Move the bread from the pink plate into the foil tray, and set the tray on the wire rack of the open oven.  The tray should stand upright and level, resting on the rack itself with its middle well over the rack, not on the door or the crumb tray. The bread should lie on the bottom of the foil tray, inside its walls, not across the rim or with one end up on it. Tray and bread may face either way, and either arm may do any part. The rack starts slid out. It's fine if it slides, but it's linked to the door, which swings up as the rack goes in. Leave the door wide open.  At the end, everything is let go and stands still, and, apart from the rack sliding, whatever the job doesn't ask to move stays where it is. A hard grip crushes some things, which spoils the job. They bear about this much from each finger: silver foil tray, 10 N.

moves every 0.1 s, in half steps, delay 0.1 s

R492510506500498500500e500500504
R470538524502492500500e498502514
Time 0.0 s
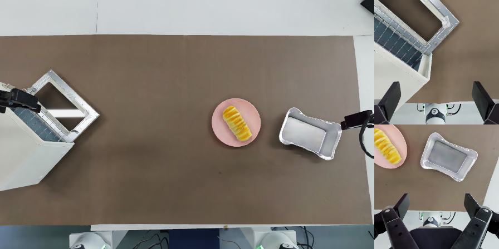C584 R606634262498599490600502502087e598576151 L390638272501599487600499501088e392579162

R437578547504482498500e494504528
R397628568506472498500e489508544
R361670576506462498500e481512558
R335700569506456498500e473516568
R319714551508450498500e467520571
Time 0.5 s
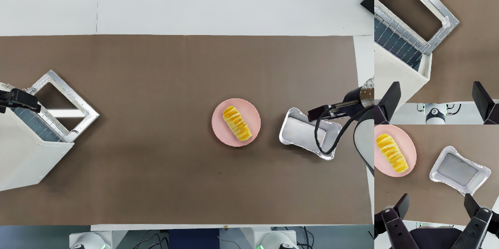C584 R590651272500600493599501515087e596577156 L390638272501599487600499501088e392579162

R318712527508450500500e463520567
R328698503508450500500e459522559
R350670484508454500500e459520547
R386634478508462498500e464516533
R430588481508472498500e476510518
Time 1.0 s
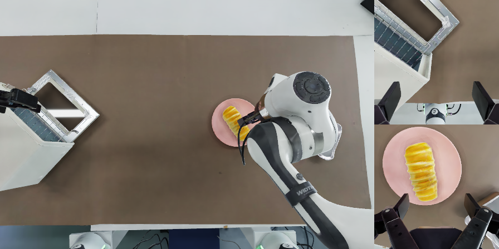C584 R552692274499600497590502545087e589581169 L390638272501599487600499501088e392579162

R472544490506484498500e490504506
R500514500504490498500
R512498506504494498500
R512496508504496498500
R512496508504496498500
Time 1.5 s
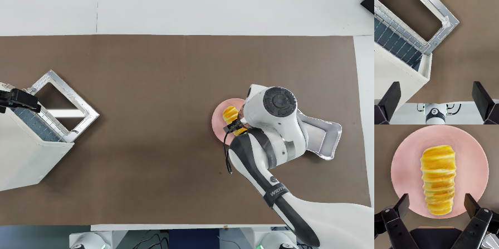C584 R547698272499600498587501549087e586583171 L390638272501599487600499501088e392579162

R510496506
R510496504
R506498502
R504498500
R502498498
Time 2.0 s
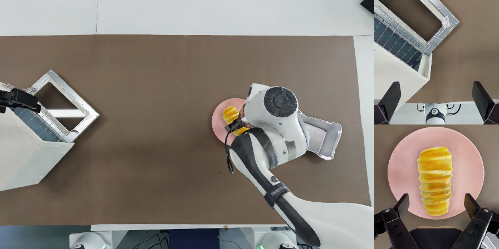C584 R548698273500600500586500551087e586583171 L390638272501599487600499501088e392579162

R500498496
R500498496
R500498496
R500498496
R500498496
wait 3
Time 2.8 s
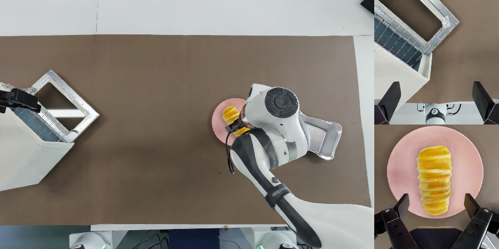C584 R548698273500600500586500551087e586582170 L390638272501599487600499501088e392579162

hold
R498526500
R498544500
R500554500
R498560504
R496558508
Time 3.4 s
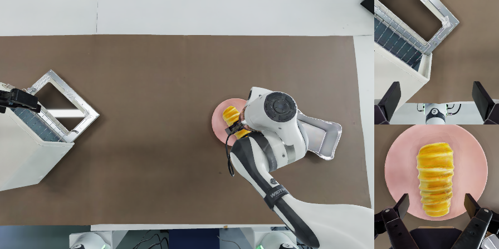C584 R549702271500600501586500551087e586583171 L390638272501599487600499501088e392579162

R496554512
R496548514
R496542514
R496538514
R496536514
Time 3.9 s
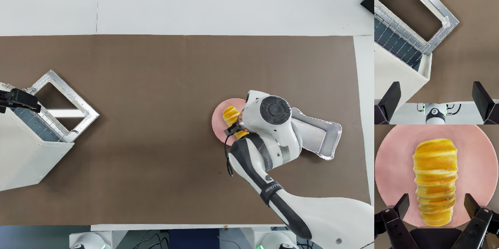C584 R549708271500600500586500551087e585584173 L390638272501599487600499501088e392579162

R496534512
R496532512
R496528512
R496524512
R496520512
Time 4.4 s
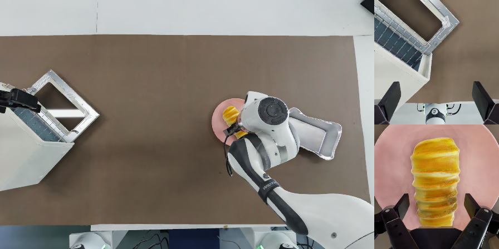C584 R549711271500600500586500552087e585585175 L390638272501599487600499501088e392579162

R496518512
R496516512
R496510512
R496504512
R496498512
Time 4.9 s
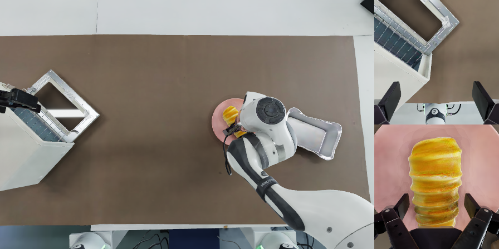C584 R548713272500600500586500552087e584585177 L390638272501599487600499501088e392579162

R498496508
R500496502
R502496496
R502498494
R502498494
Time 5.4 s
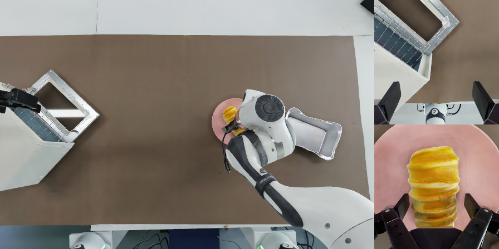C584 R548713273500600500586500551087e584586178 L390638272501599487600499501088e392579162

R502498494
R502498496
R502496498
R500496498
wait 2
R500498498500500500460
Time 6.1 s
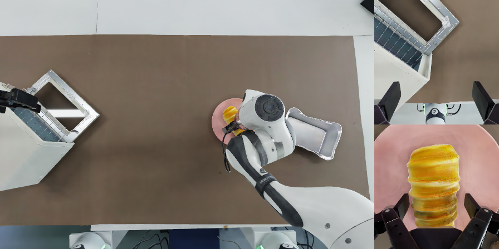C584 R548713273500600500586500551087e584586178 L390638272501599487600499501088e392579162

R500498498500500500460
R500498498500500500460
R500498498500500500460
R500498498500500500460
R500498498500500500460
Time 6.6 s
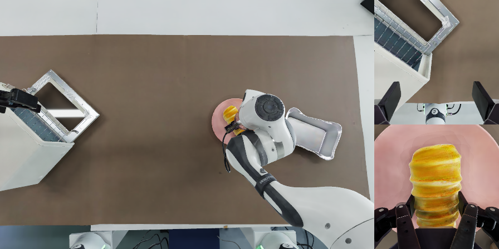C584 R548713273500600500586500551066e584586178 L390638272501599487600499501088e392579162

R500498498500500500460
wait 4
R504456498500492500490
R508414498500486500490
R544392493502474502490
R580388489502464502490
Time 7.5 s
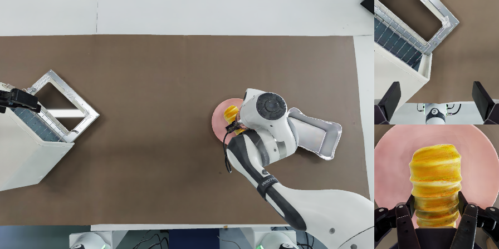C584 R549708273501600499585500553066e585585175 L390638272501599487600499501088e392579162

R606424482502464502490
R614462478500468504490
R608494472500470504490
R576510475498478504490
R570514477498478506490
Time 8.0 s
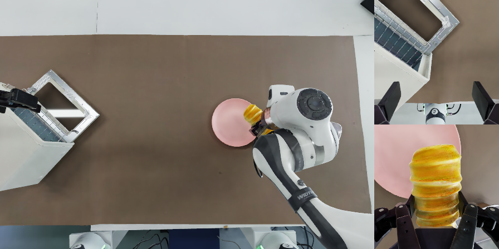C584 R569695271503600500573498569066e591580165 L390638272501599487600499501088e392579162

R570510481500476506490
R582508483502474506490
R568504485504478508490
R572502485504478508490
R574502483504476508490
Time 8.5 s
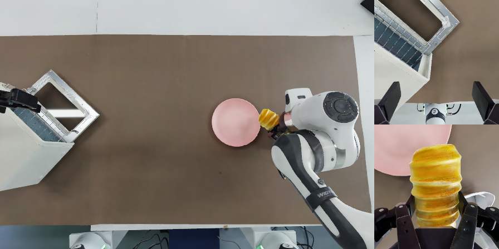C584 R582696269503600498564499577066e594579162 L390638272501599487600499501088e392579162

R582502483504474508490
R566504485504480508490
R568504485504480508490
R570504485504478508490
R576504485504476508490
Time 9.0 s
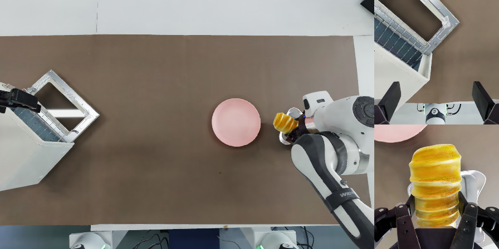C584 R598696266503600498553500585066e597578159 L390638272501599487600499501088e392579162

R564504487504480508490
R558504489504482508490
R546504491506482508490
R538504491506484508490
R534504493506486508490
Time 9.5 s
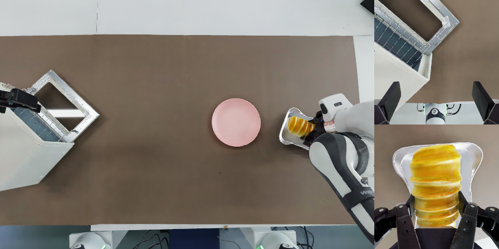C584 R610696264503600498545501589065e599578158 L390638272501599487600499501088e392579162

R528502494506488508490
R522502496506490508490
R516502496506490508490
R514504496504492508490
R512504496504492508490
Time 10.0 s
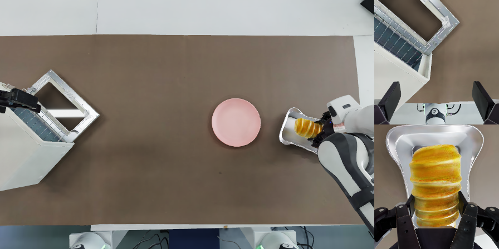C584 R616696263503600498540501592065e600578158 L390638272501599487600499501088e392579162

R514504496504492508490
R510504496506494508490
R504504498506494508490
R498504498506496508490
R494504500506496508490
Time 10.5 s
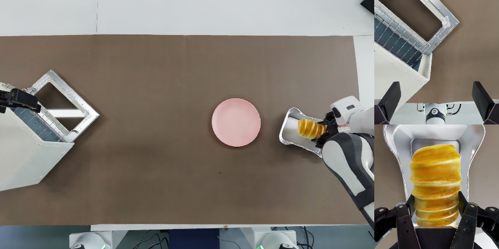C584 R619696263503600498538501593065e600578157 L390638272501599487600499501088e392579162

R494504500506496508490
R494502500506496508490
R496502498504498506490
hold
hold
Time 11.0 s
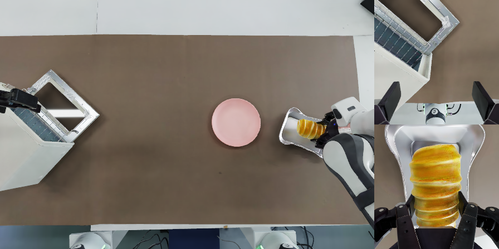C584 R618696263500600500537500593065e600577157 L390638272501599487600499501088e392579162

hold
hold
hold
hold
R500528502
R500550502
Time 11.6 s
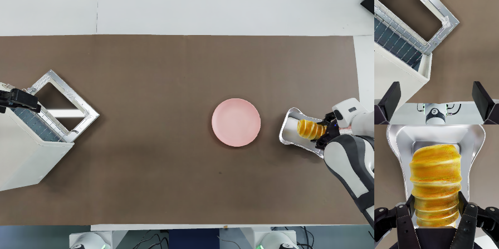C584 R618696263500600500537500593065e600577157 L390638272501599487600499501088e392579162

R500562502
R502570504
R504566508
R504560512
R504552512
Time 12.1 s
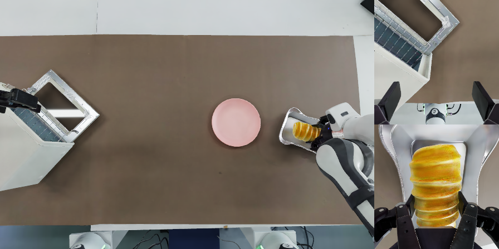C584 R617704261499600501537499593065e600578159 L390638272501599487600499501088e392579162

R504544512
R504538512
R504536512
R504536510
R504536510
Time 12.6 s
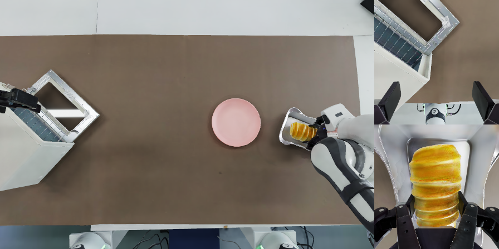C584 R618709261500600501537499593065e600579162 L390638272501599487600499501088e392579162

R504532510
R504526510
R504520510
R502518510
R502516510
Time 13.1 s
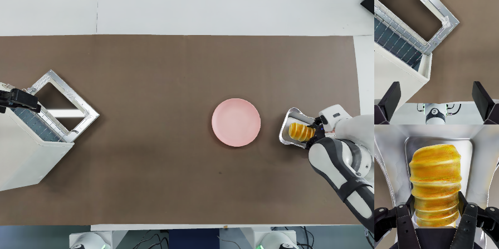C584 R618712261500600501537499593065e600579164 L390638272501599487600499501088e392579162

R502516510
R502512510
R502506512
R502500510
R500496508
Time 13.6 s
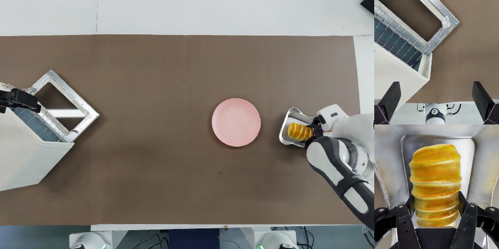C584 R618714262500600500537500593065e600580166 L390638272501599487600499501088e392579162

R500496502
R498496498
R498496496
R498498496
R498498496
R498498496
R498498496
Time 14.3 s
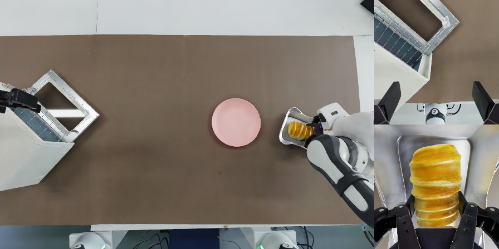C584 R618714263500600500537500593065e600580167 L390638272501599487600499501088e392579162

R498496498
R498496498
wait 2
R498496498500500500514
R498496498500500500512
R498470498500500500512
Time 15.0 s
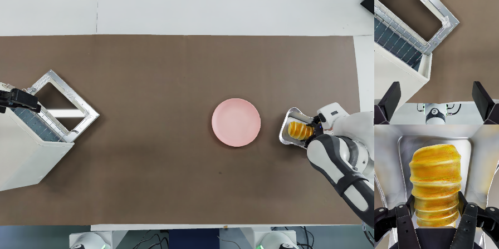C584 R618714263500600500537500593067e600580167 L390638272501599487600499501088e392579162

R498444498500500500508
R498404498
R500374496
R502398494
R504434492
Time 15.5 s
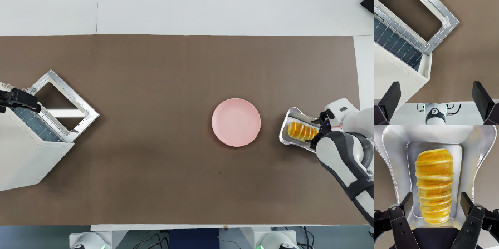C584 R617702264498600499536502593077e600579162 L390638272501599487600499501088e392579162

R506476490
R508502490500502494500
R510512492500502494500
R508510494
R506506498
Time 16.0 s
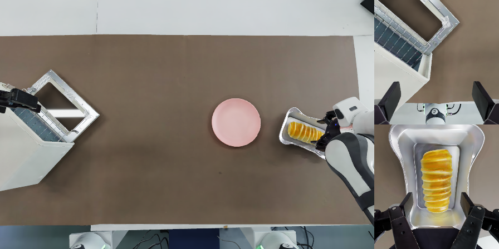C584 R618696263499600499536501593077e600577157 L390638272501599487600499501088e392579162

R504502502
hold
hold
hold
hold
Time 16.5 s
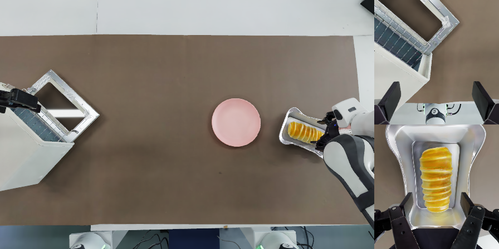C584 R618697263500600500537500593077e600577157 L390638272501599487600499501088e392579162

hold
hold
R508502520488500504460
R517504540478500508460
R523506562468500512460
R527514586462498517465
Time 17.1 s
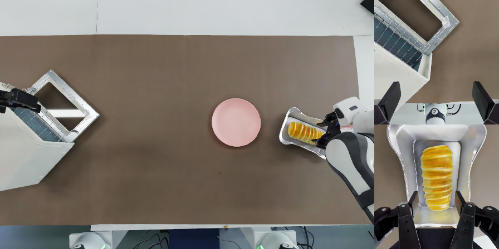C584 R619695263500600496538504593054e601578159 L390638272501599487600499501088e392579162

R525524598460498521480
R524532602460496523489
R513552582470496518500
R503566558482496516500
R493558536492496514500
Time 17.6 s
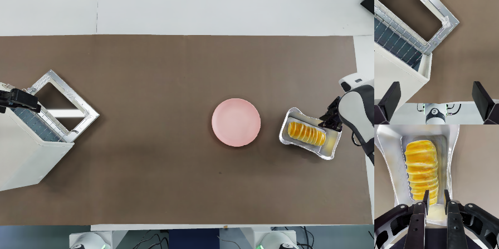C584 R625698274494597476538525589026e602587180 L390638272501599487600499501088e392579162

R484548518496496512500
R484536514498496512500
R482534512500496512500
R482538512500496512500
R482542510500496512500
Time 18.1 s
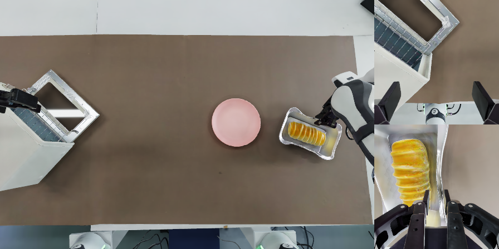C584 R626705275494596473538527588026e602591187 L390638272501599487600499501088e392579162

R480544508500496512500
R480540510500498512500
R478536510502498514500
R478532510502498514500
R480526510502496512500
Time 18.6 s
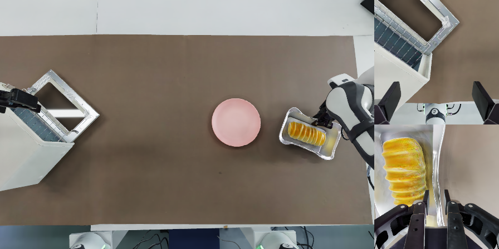C584 R626709275494596472538528588026e602592188 L390638272501599487600499501088e392579162

R482520508502496512500
R482516510502496512500
R480514510502498512500
R480514510502498512500
R480514510500498512500
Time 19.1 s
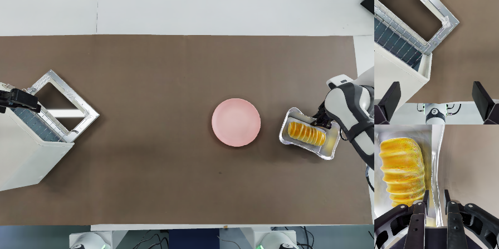C584 R626711275494596472538528588026e602593189 L390638272501599487600499501088e392579162

R486514508500498510500
R492510508500498506500
R498506508
R500500508
R500498506
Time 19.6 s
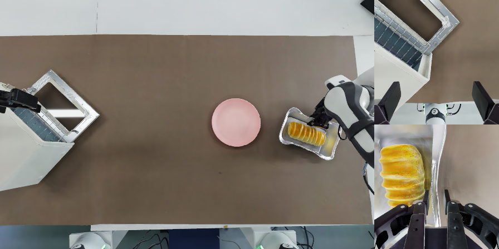C584 R623713275489596473535529589026e603593190 L390638272501599487600499501088e392579162

R500498506
R500496502
hold
R500496498
R500498496
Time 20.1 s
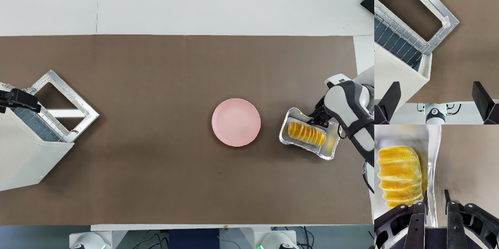C584 R623713277489596473535529589026e603594190 L390638272501599487600499501088e392579162

R500498496
hold
hold
R500500498500500500486
R502500498500500500486
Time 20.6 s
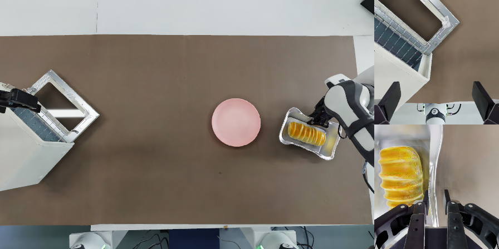C584 R623713276489596473535529589026e603594190 L390638272501599487600499501088e392579162

R502500500500500500487
R502500500
R500500500
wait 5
R500500498486500506500
R498500496470500512500
R498502498458500517500
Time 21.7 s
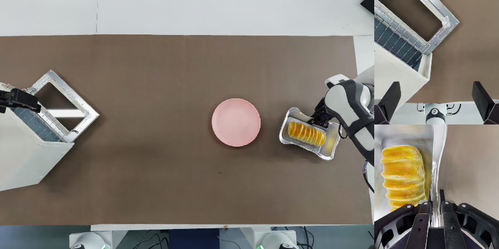C584 R623711274487594467535535587012e604597193 L390638272501599487600499501088e392579162

R502510508454500519500
R502518514452500519500
R502520514450500521500
R502510516464500515500
R502502518480498508500
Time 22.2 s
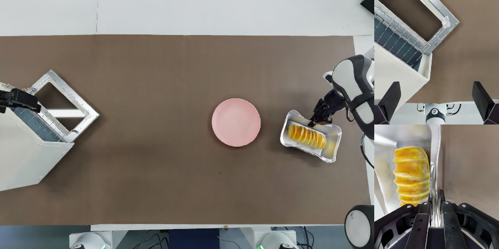C584 R622711272478580444530561574012e607608204 L390638272501599487600499501088e392579162

R502484518492498502500
R498462514
R498436510
R500420506
R500436502
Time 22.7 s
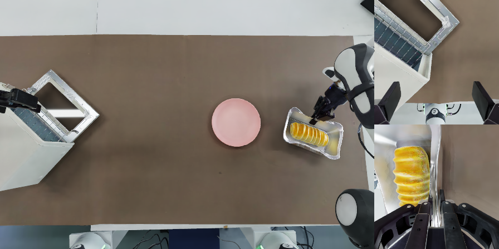C584 R623706275476575438527566570012e610617209 L390638272501599487600499501088e392579162

R500454498
R500474496
R498486494
R498490494
R498490494
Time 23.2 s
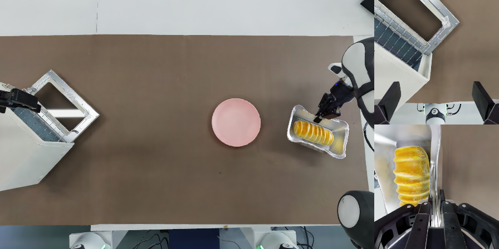C584 R623702275476575439526566570012e610616208 L390638272501599487600499501088e392579162

R498490494
R498490496
R500492496
R500496496
R502498496
R502502494
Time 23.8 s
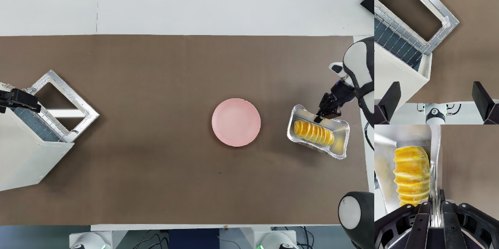C584 R622700275476575439528566570012e610615208 L390638272501599487600499501088e392579162

R502504494
R502504494
R504502496
hold
hold
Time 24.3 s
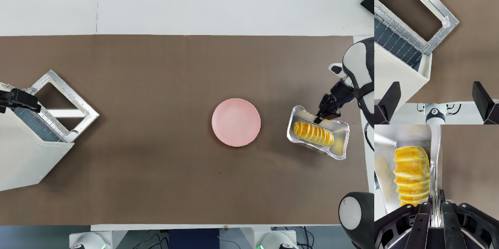C584 R622701274476575438528566570012e610615208 L390638272501599487600499501088e392579162

hold
hold
R500502502
R500504504
R500504502
hold
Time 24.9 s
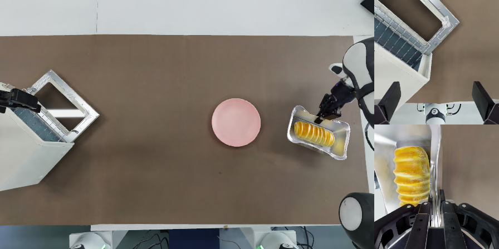C584 R623700274476575438528566570012e610615208 L390638272501599487600499501088e392579162

hold
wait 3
R474500490502490500500
R446500481502480500500
R434498475502476500500
R417494465502470500500
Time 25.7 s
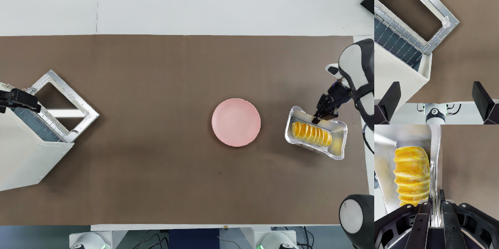C584 R619701274478576438525565571012e608613207 L390638272501599487600499501088e392579162

R415494461504466500500
R413494457504464500500
R437496463504472500500
R437496461504472502500
R437498461504472502500
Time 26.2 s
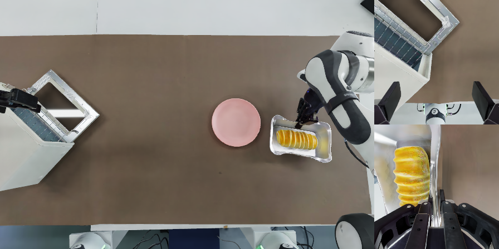C584 R603701269491577437513564576012e600605202 L390638272501599487600499501088e392579162

R429498461504468502500
R443498467502474502500
R439498467502472502500
R437498467504470502500
R429500467504468502500
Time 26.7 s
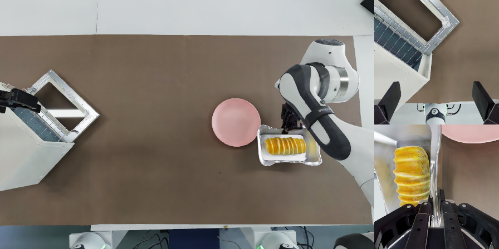C584 R590701263501578437500563578012e594599197 L390638272501599487600499501088e392579162

R444498473504474502500
R440496471502472502500
R440496471502472502500
R432498469504468502500
R446500477504474502500
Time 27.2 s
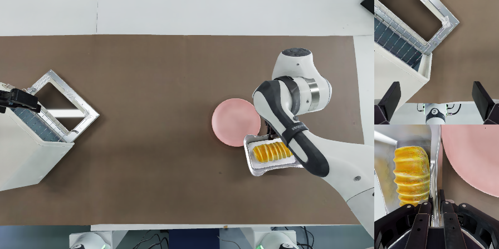C584 R576701257512579440486561578012e589596192 L390638272501599487600499501088e392579162

R442498475504472502500
R440498473502472502500
R430498471502468504500
R446498479502474502500
R442498477502474502500
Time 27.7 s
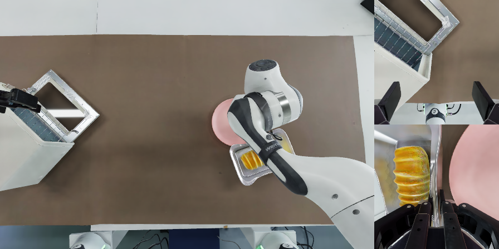C584 R560701251522581445471559575012e583593188 L390638272501599487600499501088e392579162

R440498477502472504500
R430498475502468504500
R446498481502474504500
R442498479502474502500
R438498479502472502500
